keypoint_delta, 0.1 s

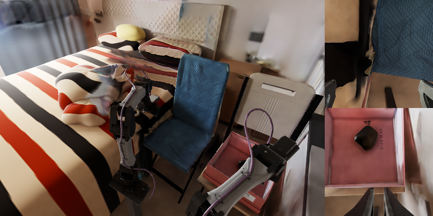R 405 609 401, 39 80 45, 75 1 -66, 10. L -75 672 833, 16 94 29, 88 0 -48, 89. Camera 911, 0 60 80, 100 0 0

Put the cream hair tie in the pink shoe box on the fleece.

R500500500503501497496501503 L466491513504498503493500500
